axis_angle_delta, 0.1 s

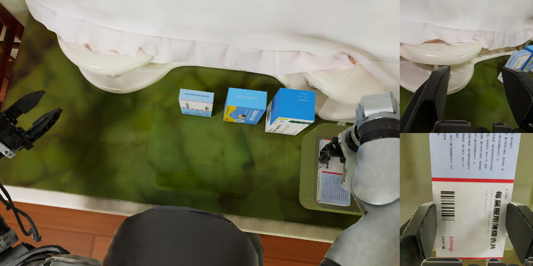R 265 -264 30, -21 -2 -98, -3 100 -1, 54. L 254 304 167, 81 -57 -10, -54 -81 22, 50. Camera 121 7 702, 23 4 -97, 17 -99 0

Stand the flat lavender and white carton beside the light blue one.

right position: 0.0 -0.1 3.8; rotation: 0.80 0.54 -0.25 0.4; gripper: 4.7
left position: 0.0 0.0 0.0; gripper: 5.0
